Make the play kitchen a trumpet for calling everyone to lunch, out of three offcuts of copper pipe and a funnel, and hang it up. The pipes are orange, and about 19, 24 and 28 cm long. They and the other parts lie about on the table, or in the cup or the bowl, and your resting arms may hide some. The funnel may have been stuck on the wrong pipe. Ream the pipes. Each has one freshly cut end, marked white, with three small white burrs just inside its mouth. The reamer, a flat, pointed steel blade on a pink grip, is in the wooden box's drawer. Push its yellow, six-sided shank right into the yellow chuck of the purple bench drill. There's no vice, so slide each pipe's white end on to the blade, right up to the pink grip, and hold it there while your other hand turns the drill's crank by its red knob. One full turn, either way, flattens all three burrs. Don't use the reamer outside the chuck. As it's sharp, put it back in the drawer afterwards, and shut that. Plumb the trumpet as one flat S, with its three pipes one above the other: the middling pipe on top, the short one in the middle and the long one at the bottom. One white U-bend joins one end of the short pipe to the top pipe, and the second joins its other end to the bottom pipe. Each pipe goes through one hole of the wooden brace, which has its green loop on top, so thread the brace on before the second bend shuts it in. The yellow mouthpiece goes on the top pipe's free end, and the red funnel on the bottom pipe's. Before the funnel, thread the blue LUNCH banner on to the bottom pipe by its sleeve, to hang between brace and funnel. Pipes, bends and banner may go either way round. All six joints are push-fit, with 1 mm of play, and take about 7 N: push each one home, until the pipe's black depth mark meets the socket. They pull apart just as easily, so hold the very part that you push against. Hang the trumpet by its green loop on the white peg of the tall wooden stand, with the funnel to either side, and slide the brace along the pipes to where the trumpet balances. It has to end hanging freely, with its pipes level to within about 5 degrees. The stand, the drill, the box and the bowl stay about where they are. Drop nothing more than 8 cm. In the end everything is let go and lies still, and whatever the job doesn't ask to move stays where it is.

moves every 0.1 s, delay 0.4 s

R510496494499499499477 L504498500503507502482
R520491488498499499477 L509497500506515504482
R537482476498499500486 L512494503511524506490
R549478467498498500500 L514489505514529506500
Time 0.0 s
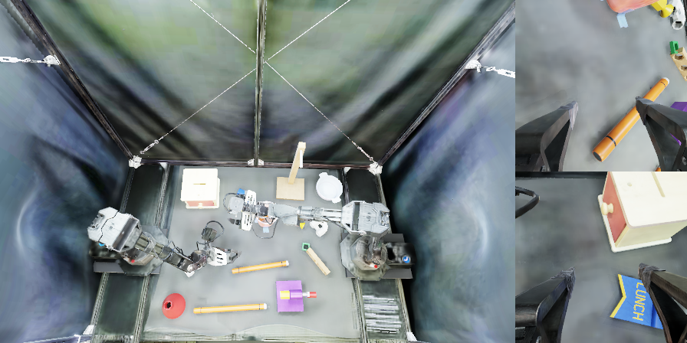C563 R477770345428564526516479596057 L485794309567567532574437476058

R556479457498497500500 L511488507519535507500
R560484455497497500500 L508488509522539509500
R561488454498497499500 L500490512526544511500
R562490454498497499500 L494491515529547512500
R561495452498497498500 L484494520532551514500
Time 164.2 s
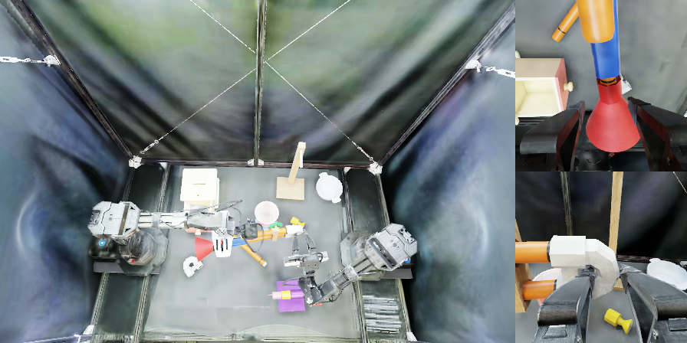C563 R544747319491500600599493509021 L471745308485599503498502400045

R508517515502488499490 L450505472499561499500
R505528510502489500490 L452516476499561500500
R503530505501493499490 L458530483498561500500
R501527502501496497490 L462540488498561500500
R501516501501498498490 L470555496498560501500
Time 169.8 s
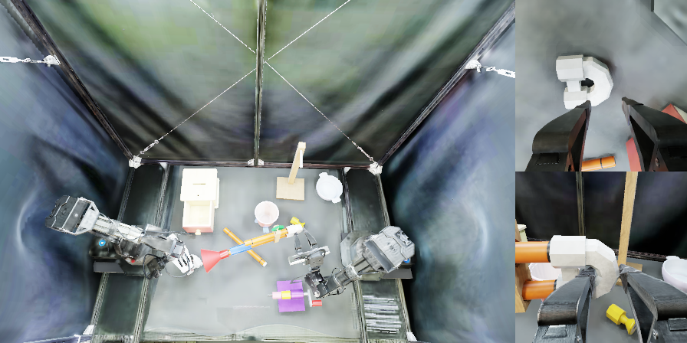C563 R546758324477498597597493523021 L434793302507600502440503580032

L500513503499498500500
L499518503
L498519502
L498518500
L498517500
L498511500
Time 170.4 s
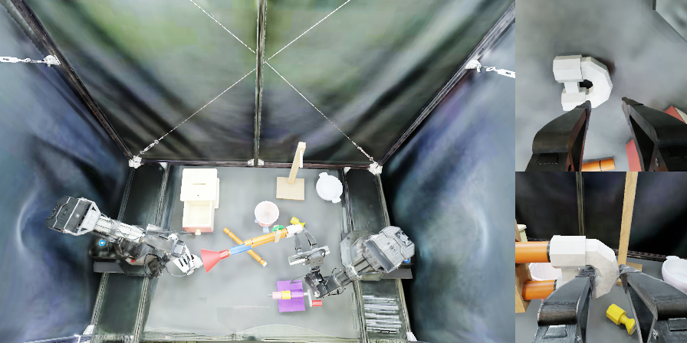C563 R546758324477498597597493523021 L434797303508600501439503579032

L498505500
L498502500
L498502500
L497502500
hold
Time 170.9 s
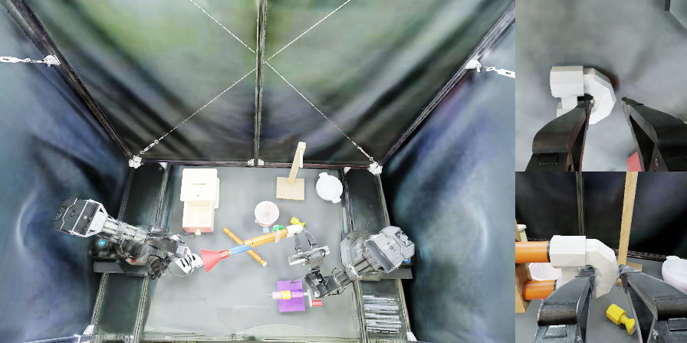C563 R546758324477498597597493523021 L434802303508600501439504579032

hold
hold
hold
hold
L500488500
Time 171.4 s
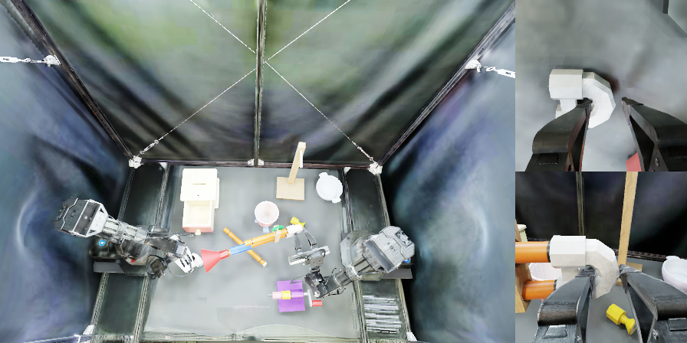C563 R546758324477498597597493523021 L433802303507600501439503579032

L500476500
L503459499499502499500
L505448497499505498500
L507468501499506497500
L509492505498505497500
L509509504498503498500
L506515502
L502511500
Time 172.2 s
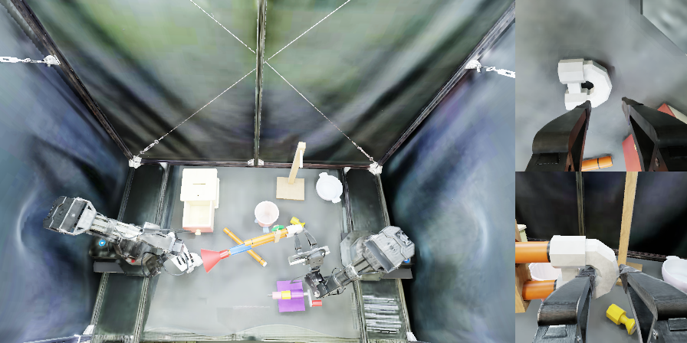C563 R546758324477498597597493523021 L432789303506600501443503582032

L501504500
hold
hold
hold
hold
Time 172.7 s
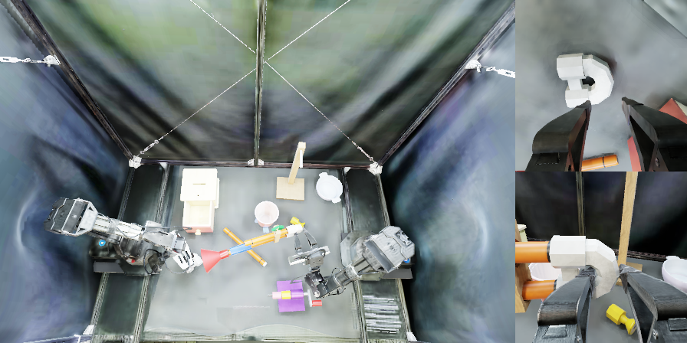C563 R546758324477498597597493523021 L434793304508600499444505583032

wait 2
L499507501501497499500
L498513502503494499500
L498517501502495500500
L498518499
L499518498
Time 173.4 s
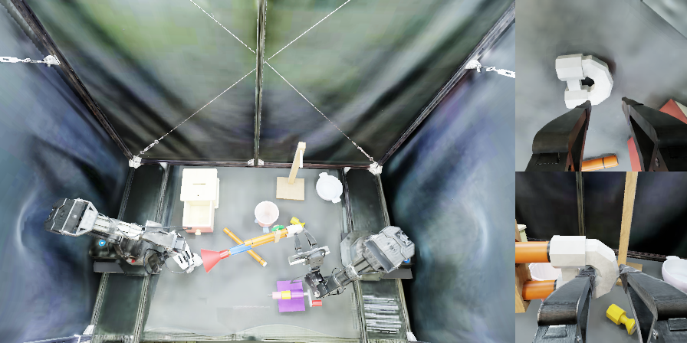C563 R546758324477498597597493523021 L434794305508600499444505583032

L499517499
L499510499
L499505499
L499502499
hold
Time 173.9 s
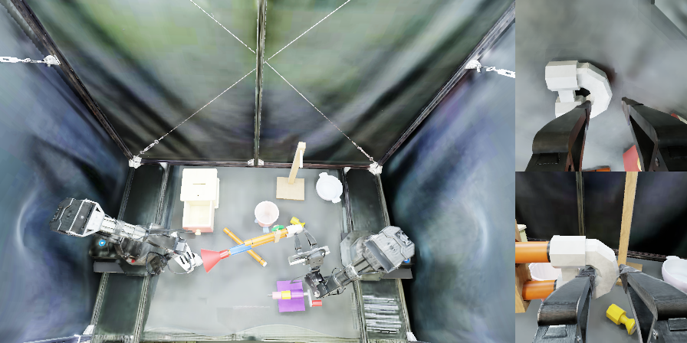C563 R546758324477498597597493523021 L434801305508600501440504580032

hold
hold
hold
hold
hold
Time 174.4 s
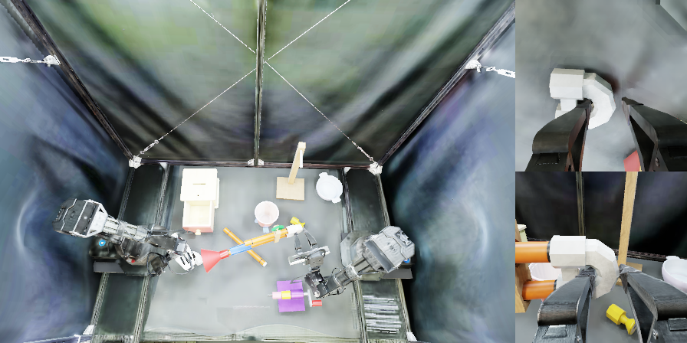C563 R546758324477498597597493523021 L434802305508600501440504580032

hold
hold
L500487500
L500475500
L501459500501502499500
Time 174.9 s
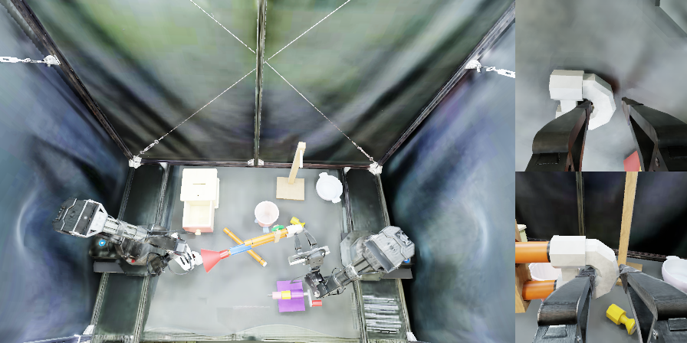C563 R546758324477498597597493523021 L434803305508600501440504580032

L501448499500505499500
L505468501500507499500
L510491504500507499500
L511508504500504499500
L509513504
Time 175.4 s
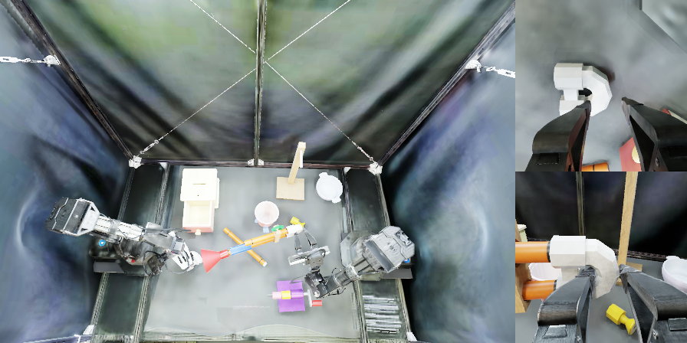C563 R546758324477498597597493523021 L432792305506600502442502581032

L505509503
L501504502
L500501502
L500501502
L500500502
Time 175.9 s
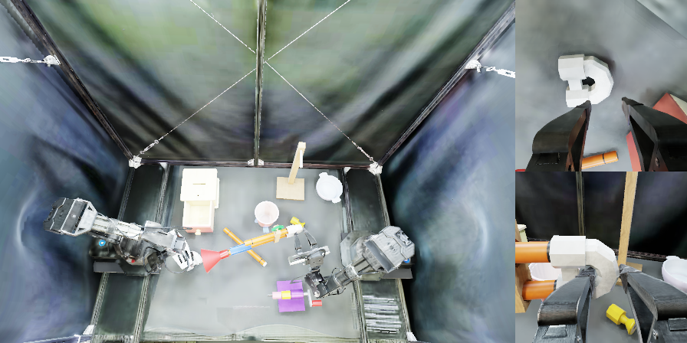C563 R546758324477498597597493523021 L435793306507600501448503585032

L500500503
hold
hold
hold
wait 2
L499507501499498499500
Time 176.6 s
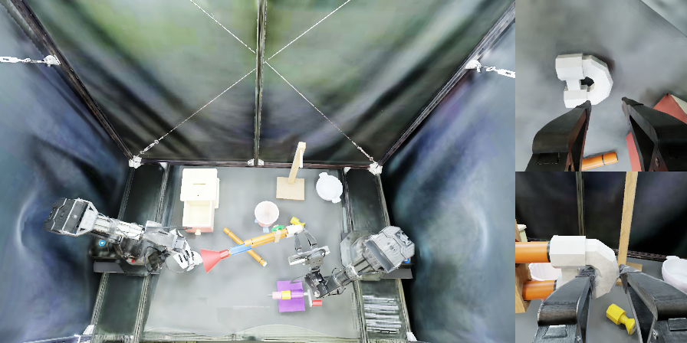C563 R546758324477498597597493523021 L435793306507600501447503585032

L498514502499496500500
L498518502499497500500
L499519501
L499518500
L499517500
L500510500
L499505500
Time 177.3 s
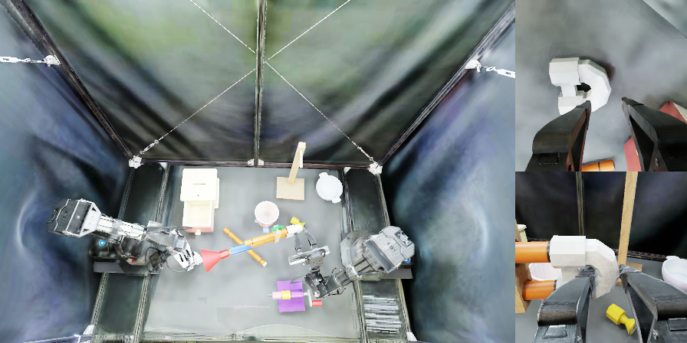C563 R546758324477498597597493523021 L434799307507600501445503583032

hold
hold
hold
L499500500500499500468
L500500500500499500468
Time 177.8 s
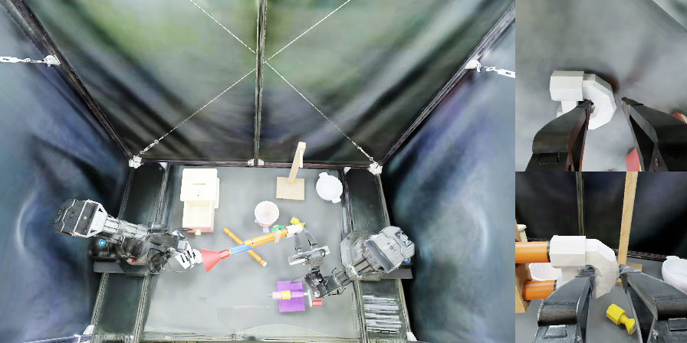C563 R546758324477498597597493523021 L434802307508600501445504583032

L499500500500499500475
L500500500500499500475
L500500500500500500475
hold
hold
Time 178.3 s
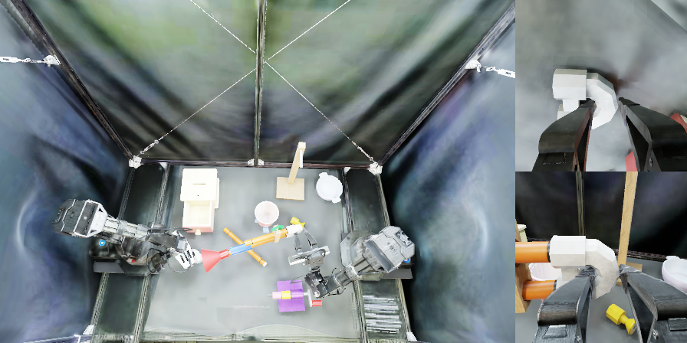C563 R546758324477498597597493523021 L434803307507600501444504583025

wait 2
L500486500
L500472500
L497455484496495504490
L495444468493490508490
L492437454487486513490
L491434448484483516490
L495431449480480517490
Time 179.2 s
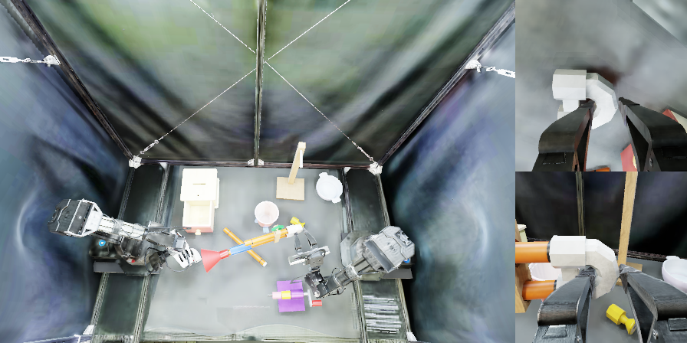C563 R546758324477498597597493523021 L432796307504600500442503581025

L498428450478480517490
L506426456473477516490
L514425463470474516490
L526432478466472514490
L534439488464471512490
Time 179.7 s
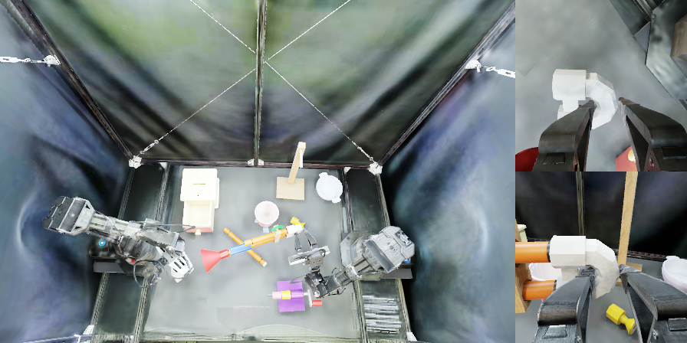C563 R546758324477498597597493523021 L428765284481594471418501558025

L544455504463470508490
L550467515462471505490
L556487529463471501490
L558502537463472499490
L556515540466474497490
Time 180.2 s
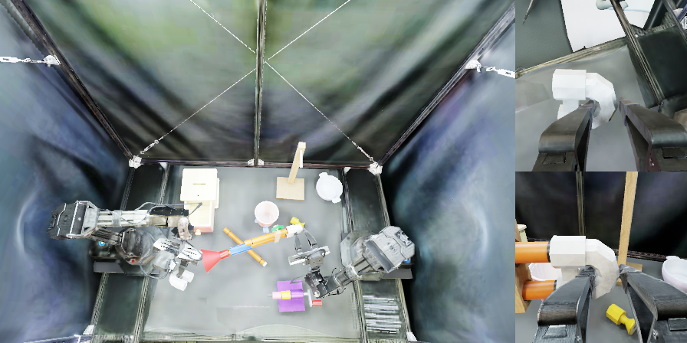C563 R546758324477498597597493523021 L439742277485566427402499520025

L552521540470476495490
L545516532476481494490
L539510524482484494490
L531502514489491496490
L526497510495496497490
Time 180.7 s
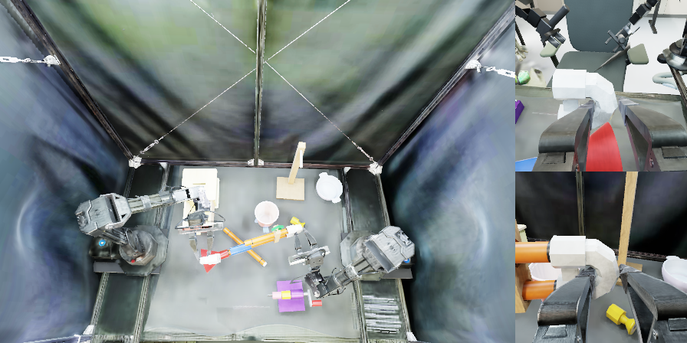C563 R546758324477498597597493523021 L463745293521520404402498478025

L517494506499498497490
L509492502500500496490
L504493499500500497490
L503492498500500497490
L503492498501500497490
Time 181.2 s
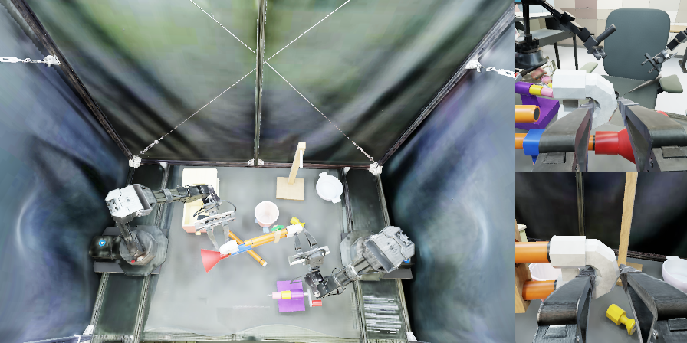C563 R546758324477498597597493523021 L476749301535504406406495465025

L502493498501501497490
L502493499501501497490
L501494498
L500496499
L499497499
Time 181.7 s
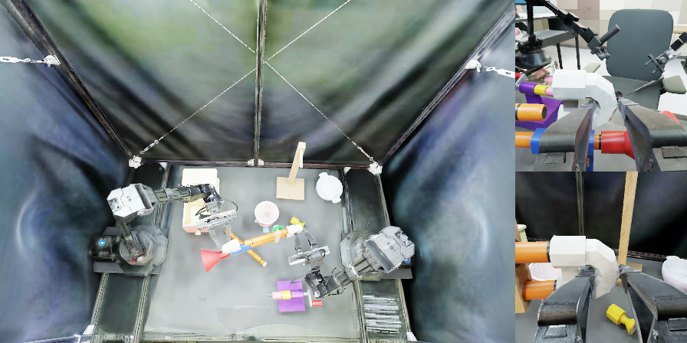C563 R546758324477498597597493523021 L477748301535504406406496465025

L500498500
hold
hold
hold
hold
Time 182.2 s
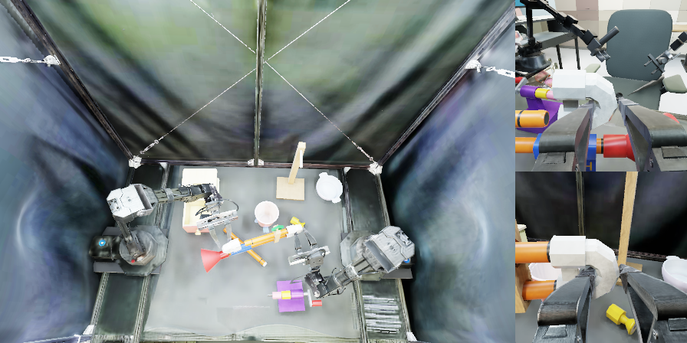C563 R546758324477498597597493523021 L477747300534504406406498466025

L502499503499503503490
L505498505497507507490
L507501506497506506490
L508504504498503504490
L508505503
L507505502
L505504502
L504504501
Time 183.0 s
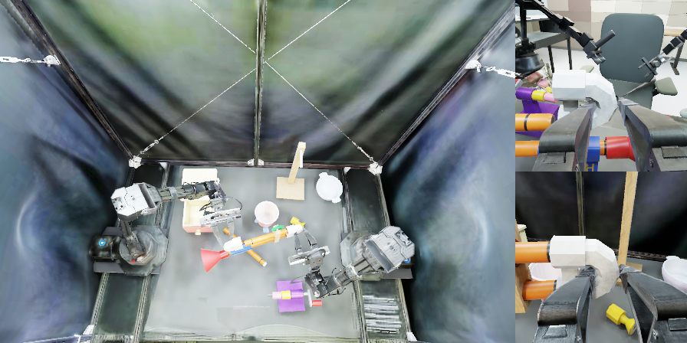C563 R546758324477498597597493523021 L479746302529503404405493471025

L504504500
L502504500
L502504500
L501504501
L501504501
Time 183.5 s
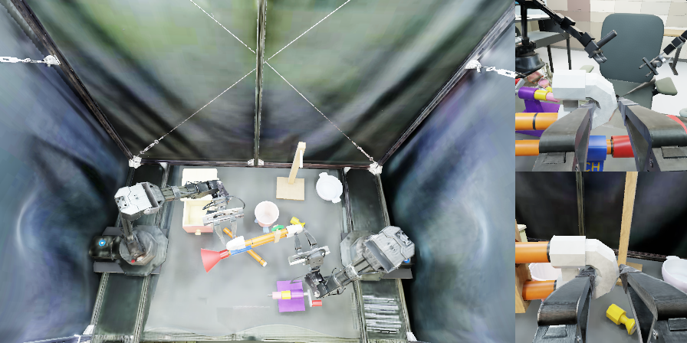C563 R546758324477498597597493523021 L481746303529503404404493471025

L501503500
hold
hold
hold
hold
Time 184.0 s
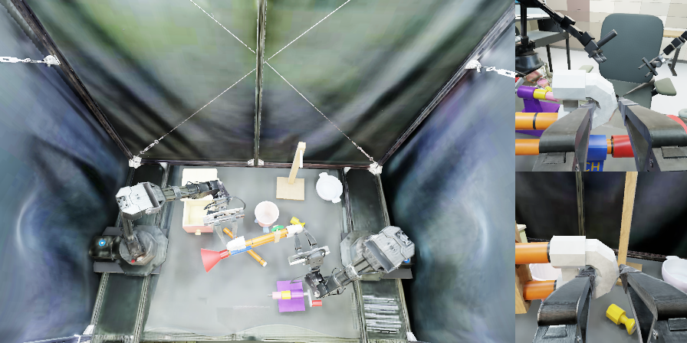C563 R546758324477498597597493523021 L481746303528503404405492471025

L500502500501500499490
L499503500
L498504500
L497505500501500498490
L498504500
L500504501
L501503501
L501502500
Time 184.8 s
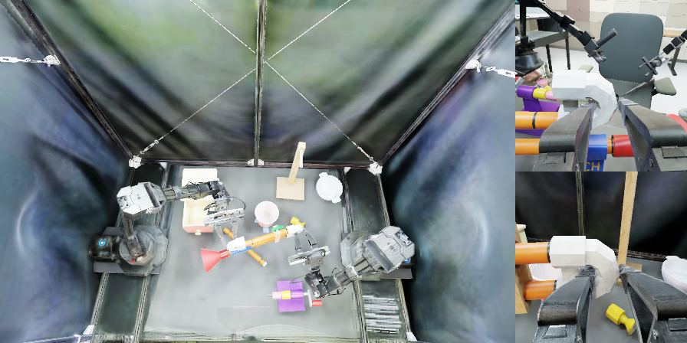C563 R546758324477498597597493523021 L481747302528503404404493472025

hold
hold
hold
hold
L501500500
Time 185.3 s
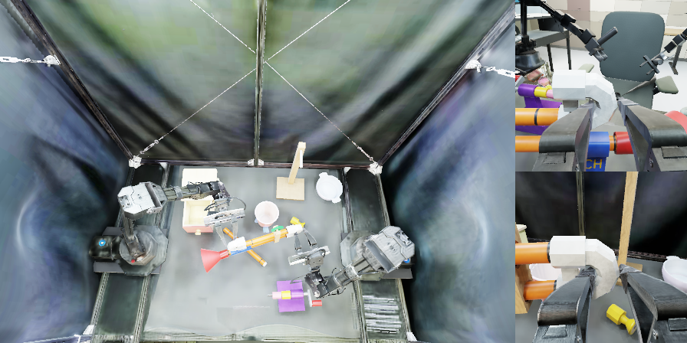C563 R546758324477498597597493523021 L481748303529503404405493471025

L503499500500499498490
L507499502
L509499502
L510499503
L511499503
L511498504
L512498505
R498499499 L513498505
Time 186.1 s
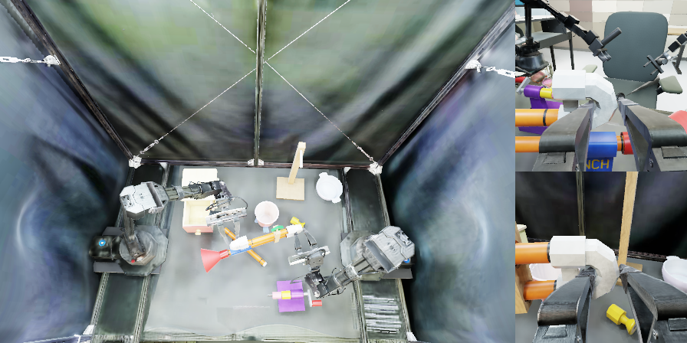C563 R546758324477498597597493523021 L485748304529503404405495470025

R498499499 L514498505
R498499499 L507498503
R498499499 L500498501
R497499499 L499498501
R497499499 L500498501
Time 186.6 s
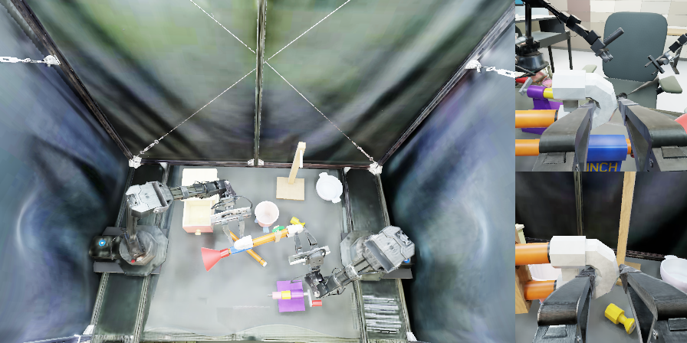C563 R546758324478498598597493522021 L488748304528503404404494472025

R498499499 L501497501
R498499499 L500497501
R498499499 L500497501
R498499499 L501497501
R498499499 L501497501
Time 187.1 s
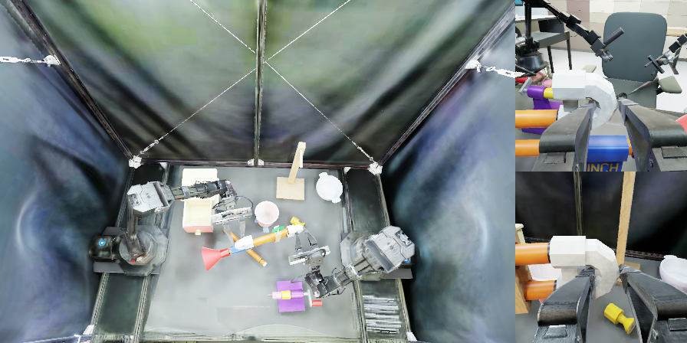C563 R546759324478498598597493522021 L488748304528503404404494472025

R498499499 L501497502
R498499499 L501497502
R498498499 L501498501
R498499499 L501497501
R500499500500499500514 L501497502
R502499500500499500506 L501497502
R503499500 L501497502
R503499500 L501497502
R503499500 L500496501
R502500499 L499497501
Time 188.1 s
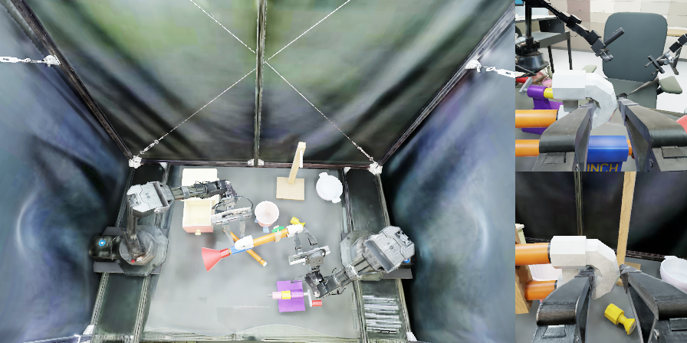C563 R547759324478498598597492522027 L488748304528503404404494472025

R502501499 L499497501
R502501499
R502501499
hold
hold
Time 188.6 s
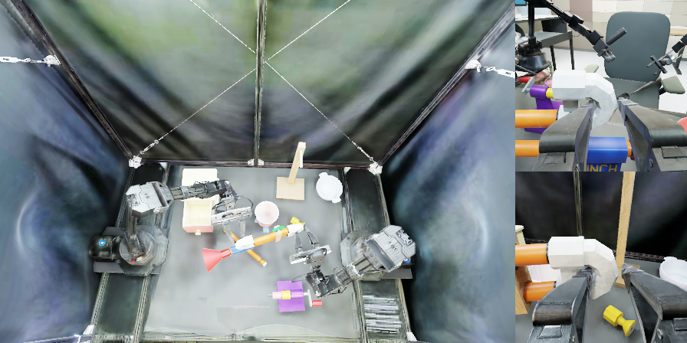C563 R547758324477498597597493523026 L488748304529503404405494470025

hold
hold
hold
R502500501
R502500501
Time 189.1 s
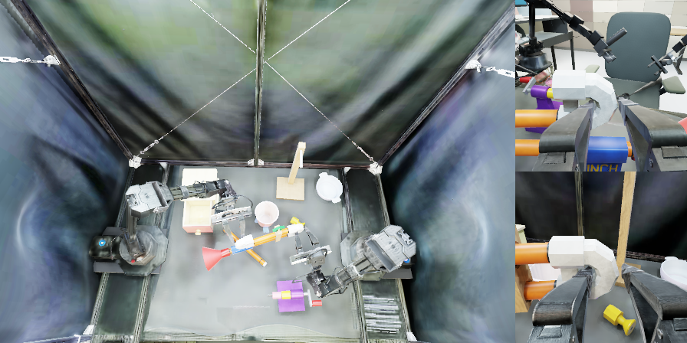C563 R547758324476498597597493523026 L488748305530503405405494470025

hold
hold
hold
hold
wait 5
R500500500
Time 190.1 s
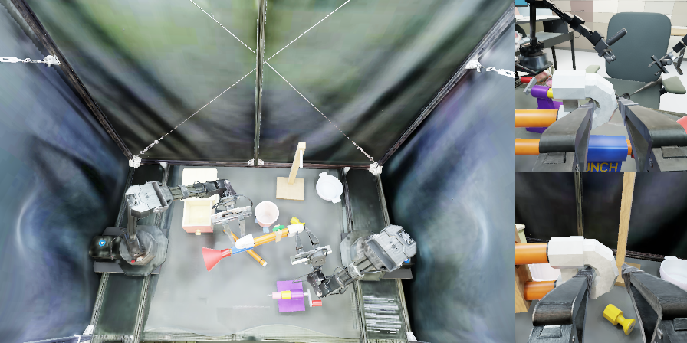C563 R547758324476498597597493523026 L488748305530503405405495470025

R499500500
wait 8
R499500500
R498501499
R498501499
R498501499
R498500499
hold
hold
hold
hold
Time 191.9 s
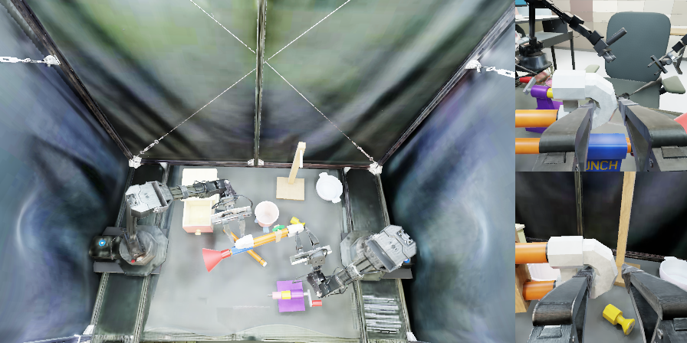C563 R547758324476498597597493523026 L488748305530503405405495470025

hold
R501501496
R502501491
R505501485
R506500480
R506503470497498500500
R507505462495497499500
R482515465486491495500
R456524472477486492500
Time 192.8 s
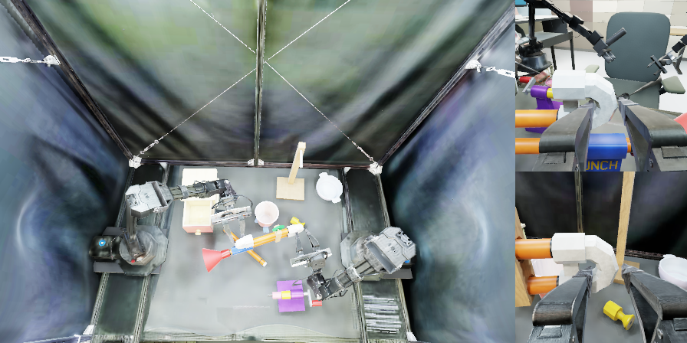C563 R548758320477498597597493523026 L488748305530503405405494470025

R438529487471483490500 L495498509
R430526495469482489500 L489495517
R428524504469481487500 L481493535499500501490
R428523507470481487500 L476491550
R434523509473482487500 L475486554499499502490
